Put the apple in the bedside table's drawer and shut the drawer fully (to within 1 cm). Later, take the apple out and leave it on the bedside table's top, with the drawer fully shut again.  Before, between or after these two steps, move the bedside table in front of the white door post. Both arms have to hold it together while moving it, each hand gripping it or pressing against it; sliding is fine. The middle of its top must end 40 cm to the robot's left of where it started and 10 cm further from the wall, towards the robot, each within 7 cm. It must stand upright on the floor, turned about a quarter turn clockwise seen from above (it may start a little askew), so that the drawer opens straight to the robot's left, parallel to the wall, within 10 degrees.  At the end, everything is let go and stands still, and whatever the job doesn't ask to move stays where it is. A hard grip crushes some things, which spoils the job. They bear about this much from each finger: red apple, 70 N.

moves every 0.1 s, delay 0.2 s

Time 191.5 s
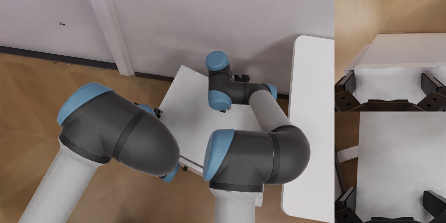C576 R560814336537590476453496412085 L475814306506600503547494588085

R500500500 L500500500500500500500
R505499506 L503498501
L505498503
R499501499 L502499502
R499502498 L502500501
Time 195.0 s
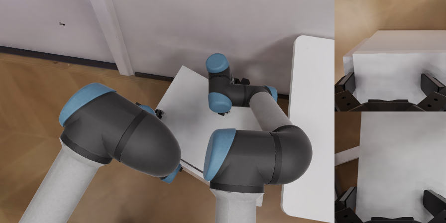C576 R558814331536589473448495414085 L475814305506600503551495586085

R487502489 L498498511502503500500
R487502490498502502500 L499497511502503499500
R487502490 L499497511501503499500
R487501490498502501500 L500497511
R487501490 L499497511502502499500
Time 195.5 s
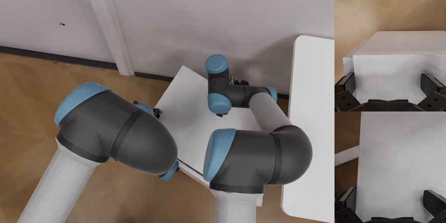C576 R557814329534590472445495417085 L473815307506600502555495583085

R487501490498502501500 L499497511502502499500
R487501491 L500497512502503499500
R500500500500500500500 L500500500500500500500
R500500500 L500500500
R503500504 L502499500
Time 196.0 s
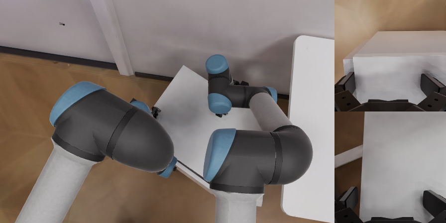C576 R557814329534589471443495418085 L471815308506600502557495582085

R499499502 L504499502
L502500501
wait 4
R499497498 L500500499500501500500
R497494496499501501500 L500500498501502499500
R497494497
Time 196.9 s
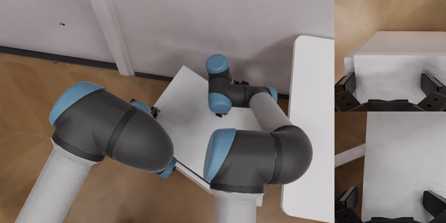C576 R557814329534589471444494417085 L471814308506600502556495582085

R498495500 L501500500
R499498499
R498498498 L501500501
R497499497 L501500502
R496500496 L502499503
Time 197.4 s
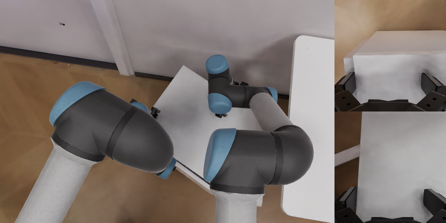C576 R556814328533590470443494418085 L471814308507600503558494582085

R495500495 L501499504
R494501494 L501498505
R492501492 L501498506
R491502492499501500500 L501497507501501500500
R490502491 L500497508
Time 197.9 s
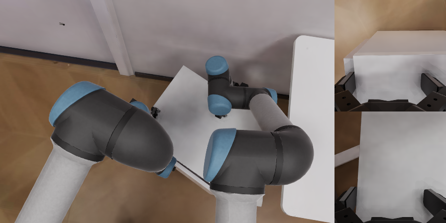C576 R556814327533590471443495418085 L471814308507600502558494582085

R490501492498501501500 L499497508501502499500
R489501491498501501500 L498497509501502499500
R488501491498502501500 L497497510502503499500
R488501491 L497497510502503499500
R488501491499502502500 L497497511502502499500
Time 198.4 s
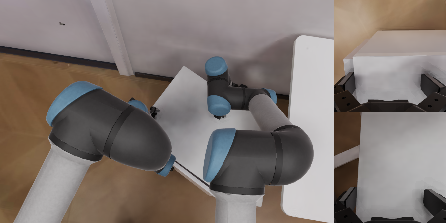C576 R555814326533589470440495420085 L469815309506600501560495580085

R500500500500500500500 L500500500500500500500
R500500500 L500500500
R498496499 L502499500
R500496504 L504499500
R501496503 L504499499
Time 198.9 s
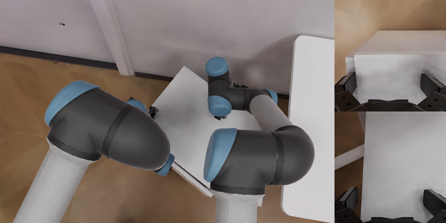C576 R556814325533589470439495421085 L468815309506600501561495579085

R502498504 L503499499
hold
R502499501
R502499502
R501499501
R500499500499501501500 L500499499501501499500
R499499498498501502500 L500499499502501498500
R499499498
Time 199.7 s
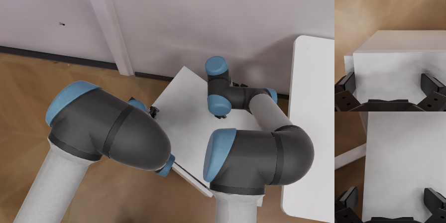C576 R556813326533589469440495420085 L469814309507600502561494579085

R499500498 L501500500
R499500498 L501500501
R498500498 L502500502
R498500498 L502500503
R497501498 L502499503
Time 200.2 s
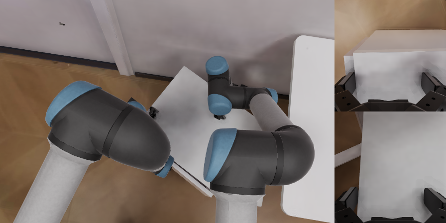C576 R555813324531589468440493421085 L469814309508600503561493579085

R496501496 L502498504
R495501495 L502498505
R493502493499501500500 L502498506
R492502492 L501497507500501499500
R491502491499502501500 L500497508501502499500
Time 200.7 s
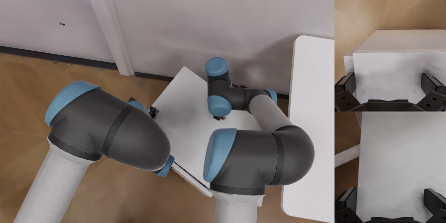C576 R555813324532589468439494421085 L469814309508600503561493579085

R490502492 L499497509
R489502492499502501500 L499497510502502500500
R489501491 L498497510501502500500
R488501491498502501500 L497497510501503500500
R487501491 L497497511502503499500
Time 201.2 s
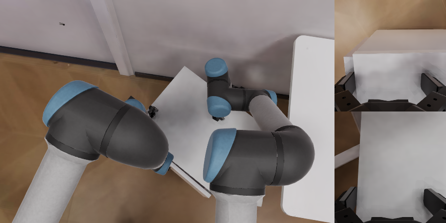C576 R554813323531589468436494423085 L468814310507600502564494577085

R487502492499502501500 L497496511502503499500
R487502491499502501500 L498496511
R487502491499502502500 L498497510501502499500
R487502491498502502500 L498497510
R486502491 L497497511502503499500
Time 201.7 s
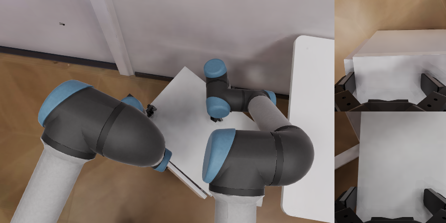C576 R552813322530589467434494425085 L465814311507600501566494574085

R486502491499502501500 L498497511502503499500
R486502491499502501500 L498497511502503499500
R486502491499502502500 L498497510
R486501491498502502500 L498497510501502500500
R486501492 L498497510501503500500
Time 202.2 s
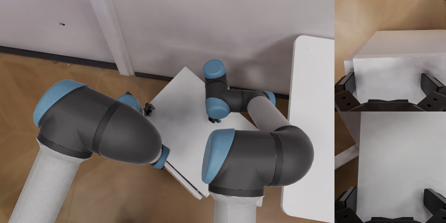C576 R551813320529589466431494428085 L463814313508600501569494572085

R486501492499502501500 L498497511502503499500
R486502492499502502500 L498496511502502499500
R485501492499502502500 L498497511502502499500
R485501492499502502500 L498497511501503499500
R485501492 L498497511502503499500
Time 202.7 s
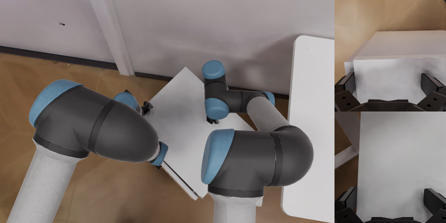C576 R549813319527589464428494431085 L461814315507600501572494569085

R485501492499502502500 L499497511
R485501493 L499497511502502500500
R485501492499502502500 L499497511501503499500
R485501492499502501500 L499497510501503499500
R485501492499502501500 L499497511501503499500
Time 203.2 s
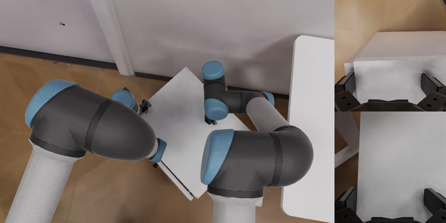C576 R547813317526590464426494433085 L459814316507600501574494567085

R485501493499502501500 L499497511
R484501493 L499497511502502499500
R484501493499502502500 L499497510502502499500
R500500500500500500500 L500500500500500500500
R500500500 L500500500500500500500
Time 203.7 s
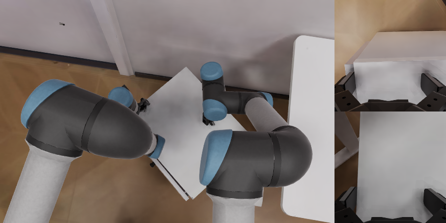C576 R547813317525590463423495436085 L457814319508600500577494564085

R509500506 L499496500
R503500504 L501496501
R502501502 L498497501
hold
hold
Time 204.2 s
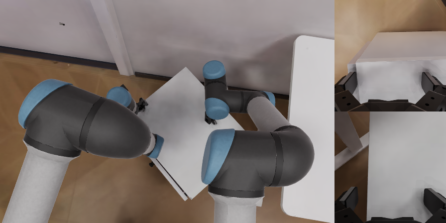C576 R548813317525589463424495435085 L456814318507600500577494564085

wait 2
R499500498501500502500 L499499500500499499500
R498500497502500504500 L499499500501498499500
R497500497503500505500 L499501500
R497499499504500504500 L500504500
R497498499503500502500 L500504499
R498497499 L501504499
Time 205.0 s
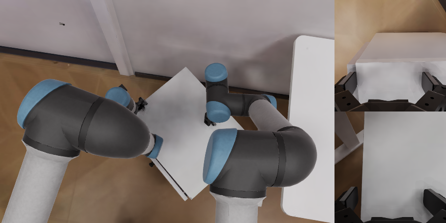C576 R546814316520592466424492435085 L456813319509600502576492565085

R498497500 L501502500
R498498500 L502502501
R497498499 L502501501
R496499498 L503501501
R494499497 L503500502
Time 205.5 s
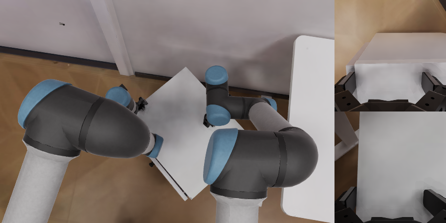C576 R546814315520592467424493435085 L456814319508600501575493565085

R493499496 L503500503
R491500494500501501500 L502500505500501500500
R489500493 L502499506
R488500493 L501499507501502500500
R488499493499501501500 L500499507
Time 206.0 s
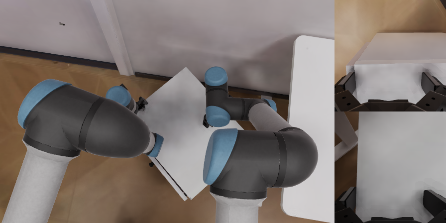C576 R545814315520593468423494436085 L456814320508600500576494565085

R487499493499502501500 L500498508501502499500
R486499493 L499499508501502499500
R485499493499502501500 L499499508501503499500
R485499493 L498499509501503500500
R500500500500500500500 L500500500500500500500
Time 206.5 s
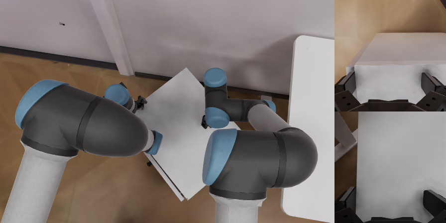C576 R544814313519592467421495438085 L455814321508600500578494563085

R500500500 L500500500500500500500
R506499504 L503499501
R501498502 L504499502
hold
hold
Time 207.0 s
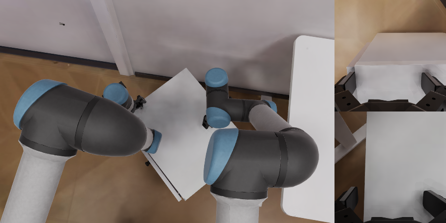C576 R545815313520592467421495438085 L454814321508600500579494562085

R500498502
R500498502
R498496500 L500499500
R496493498499500501500 L499499499501500499500
R497494498 L499500499
R498496500 L500502500
R499498500 L501503500
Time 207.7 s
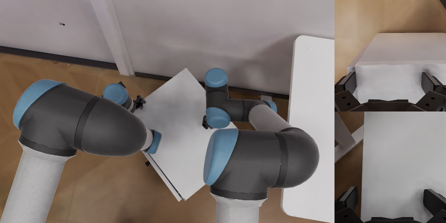C576 R545813313519592466422493438085 L454814321508600501579493562085

R499498499 L501503500
R498499499 L502502500
R497500498 L502502501
R496500498 L502501502
R496501498 L503501502
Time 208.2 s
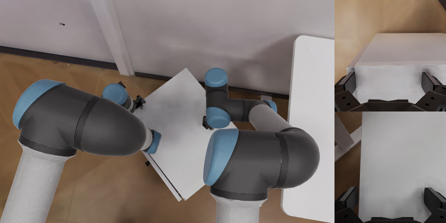C576 R544813312519592466422493438085 L454814321508600501578493562085

R495501497 L503501503
R494501496 L503500504
R492501495 L502500505
R490501494500501501500 L502499506501501499500
R489501494 L501499507501502499500
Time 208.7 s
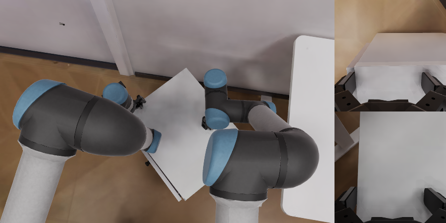C576 R544813312519592467421494439085 L454814321508600500578494562085

R488501493499501501500 L500499507
R487500493499501501500 L500499508501502499500
R486500493499502501500 L499500508501503500500
R486500493 L499500508501503500500
R485501493499502501500 L498500508501503500500
